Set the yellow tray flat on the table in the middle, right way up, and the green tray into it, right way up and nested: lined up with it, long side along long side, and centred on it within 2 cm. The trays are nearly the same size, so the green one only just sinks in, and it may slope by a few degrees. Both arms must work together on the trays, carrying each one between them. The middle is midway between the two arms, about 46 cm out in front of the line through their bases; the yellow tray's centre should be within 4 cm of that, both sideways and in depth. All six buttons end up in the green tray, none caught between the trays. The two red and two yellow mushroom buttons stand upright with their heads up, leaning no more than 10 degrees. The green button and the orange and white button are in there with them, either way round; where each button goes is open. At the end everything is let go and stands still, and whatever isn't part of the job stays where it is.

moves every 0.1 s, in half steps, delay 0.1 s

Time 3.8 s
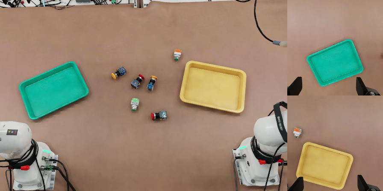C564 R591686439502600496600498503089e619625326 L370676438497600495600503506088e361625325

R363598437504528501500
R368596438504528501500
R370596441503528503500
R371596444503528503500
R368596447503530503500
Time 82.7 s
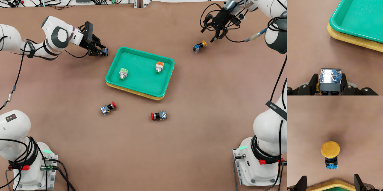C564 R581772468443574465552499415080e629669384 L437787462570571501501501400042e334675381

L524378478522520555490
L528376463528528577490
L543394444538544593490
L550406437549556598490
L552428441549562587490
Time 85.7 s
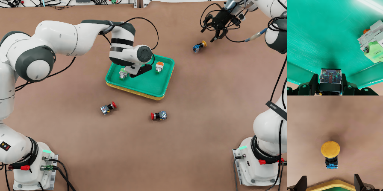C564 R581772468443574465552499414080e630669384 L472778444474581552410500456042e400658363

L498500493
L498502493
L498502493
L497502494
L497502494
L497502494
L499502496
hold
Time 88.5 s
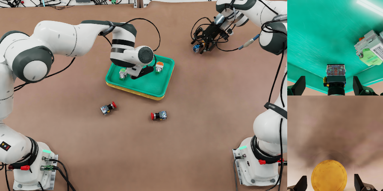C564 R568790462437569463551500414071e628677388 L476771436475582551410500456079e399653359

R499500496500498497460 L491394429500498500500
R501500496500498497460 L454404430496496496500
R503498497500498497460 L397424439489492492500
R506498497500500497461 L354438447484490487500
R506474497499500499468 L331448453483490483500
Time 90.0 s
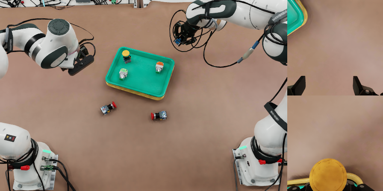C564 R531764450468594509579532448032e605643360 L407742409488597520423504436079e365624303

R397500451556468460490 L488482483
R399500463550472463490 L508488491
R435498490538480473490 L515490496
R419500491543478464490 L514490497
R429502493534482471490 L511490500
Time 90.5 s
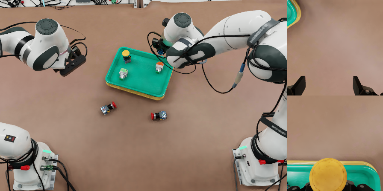C564 R514764440486593534594523474032e589641347 L406741407490598519423505436079e362624298

R391510480546476458490 L506490503
R377532483547474454490 L501490504
R365552486550474448490 L501492504
R390568502536482463490 L500494503
R425576522525490477490
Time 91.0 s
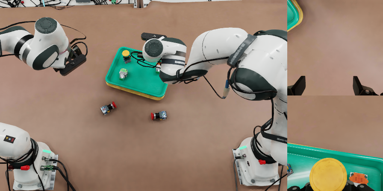C564 R498768431501586552600504491032e576645340 L406740407491598519423505437079e362624298

R461568540517496488490
R485556550514500494490
R485532544511500497490
R479516533511500500490
R475506523508500500490
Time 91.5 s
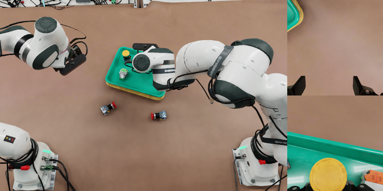C564 R497778433505583555600499493032e567653340 L406740407491598519423505437079e362624298

R475502520508500500490
R476504519508500500490
R478504517508500500490
R482506516506500500490
R486508512
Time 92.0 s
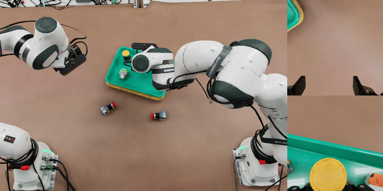C564 R494778435504582558600500493032e566654340 L406740407491598519423505437079e362624298

R492506509
R497502503
hold
R503496497
R504496499
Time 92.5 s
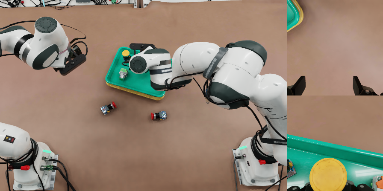C564 R493779436505581558600500493032e565656341 L406740407491598519423505437079e362624298

R504496499
R506496497
R504496496
R501494496
R503494494
R503496494
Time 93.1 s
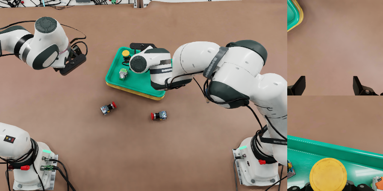C564 R493779436504581558600500493032e565656341 L406740407491598519423505437079e362624298

R504496496
R504498496
R507500496
R507502496
R507502496
R504502496
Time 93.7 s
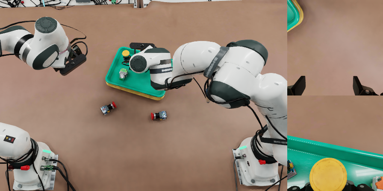C564 R493779436504581558600500492032e565656341 L407740407491598519423505437079e362624298

hold
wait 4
R499506501
R499514501
R499520501
R499526501
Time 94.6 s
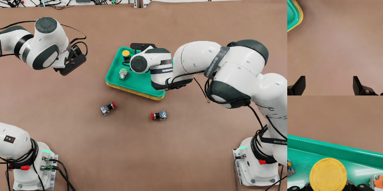C564 R494779436505582558600499492032e565655341 L406740407491598519423505437079e362624298

R494524503
R493520504
R489520506501498501540
R489520506503498503540
R489520506503500503540
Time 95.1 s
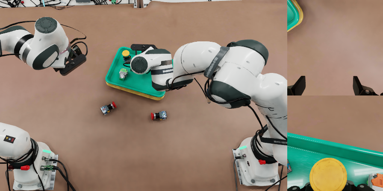C564 R495780435505582558600498493042e565655341 L406740407491598519423505437079e362624298

R490520507501500504534
R490500493501502504520
R488480480501502504507
R488448458
R489418437
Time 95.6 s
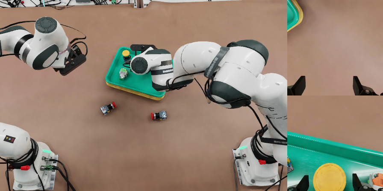C564 R493778434504582558600499494075e567653339 L406740407491598519423505437079e362624298

R495396419
R500386411500502500500
R487408404484472493500
R477434406472446486500
R483466431472448486500
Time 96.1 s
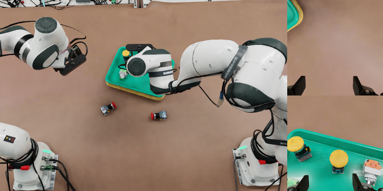C564 R488759416498585553599495511075e576642334 L406740407491598519423505437079e362624298

R479488447469436489500
R481504465476446493500
R468514458472436495500
R468512464476444496500
R458510454475430500500
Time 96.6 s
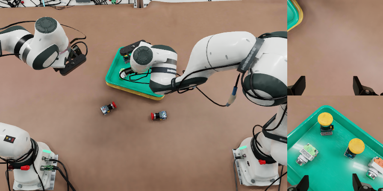C564 R484758408487592536586493550075e583638336 L406740407491598519423505437079e362624298

R461506462480440503500
R458506460479430507500
R466504467482440507500
R460506458483430514500
R463508467487440516500
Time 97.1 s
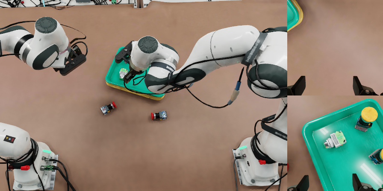C564 R479757400475595518560500580075e586638341 L406740407491598519423505437079e362624298

R457514461488430519500
R460516469489442517500
R449526464489432526500
R452528475490446527500
R442538465489432534500
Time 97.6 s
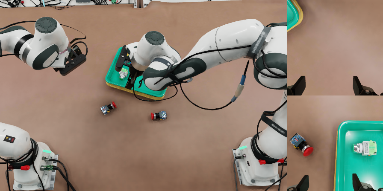C564 R473758390462592498512507599075e591641350 L406740407491598519423505437079e362624298

R449534478491448530500
R437554467492432543505
R424574457495420554505
R423584459495426557505
R426586473492442554500
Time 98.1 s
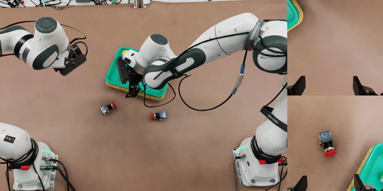C564 R468768378451584476459503591080e594651365 L406740407491598519423505437079e362624298

R438560498491470541500
R448534513490490527500
R458510520492502517500
R466496523493506510500
R473492522494506506500
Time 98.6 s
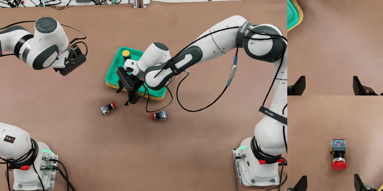C564 R463775376444577468449499586080e596664377 L406740407491598519423505437079e362624298

R479494522494506506500
R485502519493506504500
R490508510494506503500
R494510503493504502500
R496506499
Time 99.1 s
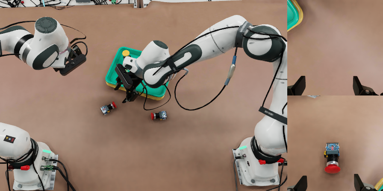C564 R461774379442575468451499587080e596665378 L406740407491598519423505437079e362624298

hold
R499496499
R501494499
R503494497
R504496499
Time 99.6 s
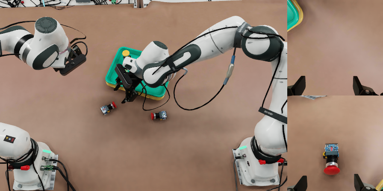C564 R460774379441574467451500587080e596667379 L406740407491598519423505437079e362624298

R506498500
R506500500
R506500500
R506500500
R506500500
R467528476501498499500
R427554452503496497500
R402578438503494497500
R380594434
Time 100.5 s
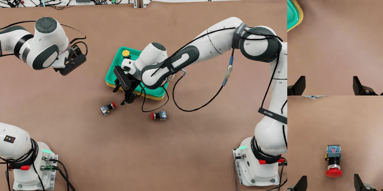C564 R455779373444575466449500586080e590671377 L406740407491598519423505437079e362624298

R395588451
R418580473
R446560495
R466544509
R479528513
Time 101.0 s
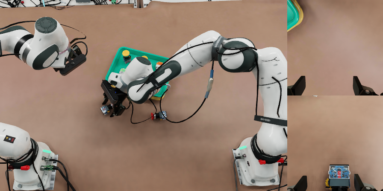C564 R444788367444575465448501586080e578678374 L406740407491598519423505437079e362624298

R483522509
R486518503
R486518500
R487520499501500501460
R484522499501500501460
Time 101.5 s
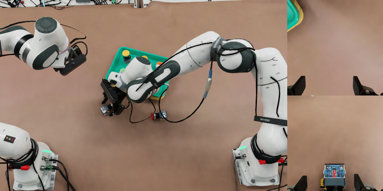C564 R443788367443575466449501586079e578680374 L406740407491598519423505437079e362624298

R486522497501500501460
R487518499501502501460
R490514502501502501460
R493508502500502500460
R493486502500502500460
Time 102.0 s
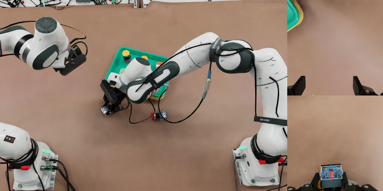C564 R443789367443575465449500586042e577680374 L406740407491598519423505437079e362624298

R493462502500502500460
R507420513513498496490
R523382522525496488490
R557366544548488474490
R591366561567482459490
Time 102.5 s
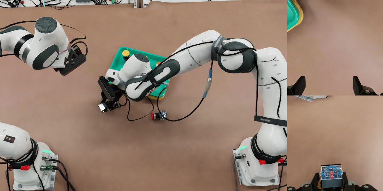C564 R442776372446580472445492583042e578670367 L406740407491598519423505437079e362624298

R617398578581478448490
R630424587588476444490
R630454590587476439490
R626478592583474441490
R620496592577472438490
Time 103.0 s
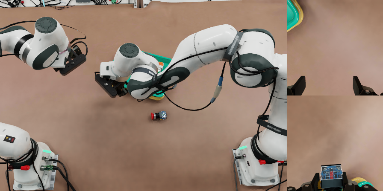C564 R459764386476597510427475564042e577651350 L406740407491598519423505437079e362624298

R614504595574472435490
R613506596570474431490
R607500599568474430490
R592514592561478434490
R576534585553480440490
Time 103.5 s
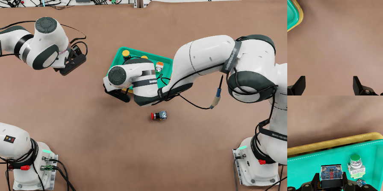C564 R482766403514583554407492537042e571650341 L406740407491598519423505437079e362624298

R543554562536488460490
R519566541521494478490
R500558528511498491490
R497544523507500496490
R495520520507500498490
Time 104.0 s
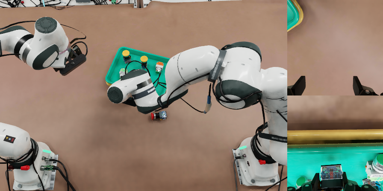C564 R487777408522575562405501533042e565655340 L406740407491598519423505437079e362624298

R495504517507500498490
R496496516507500498490
R496494516507500498490
R497494514507500498490
R500496514507500498490
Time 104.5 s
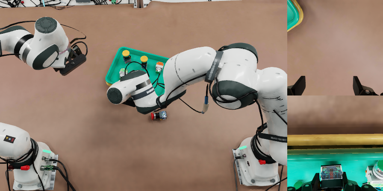C564 R486778409522575563405501532042e564657341 L406740407491598519423505437079e362624298

R500498511
R502500507
hold
hold
hold
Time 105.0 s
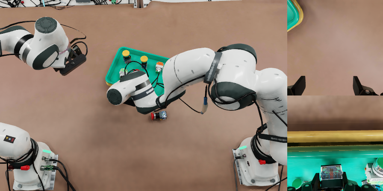C564 R486778410523573564405501533042e563658340 L406740407491598519423505437079e362624298

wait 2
R499510499
R496524499
R496522499
R496518499
R496512499499500501539
R497508500497500503539
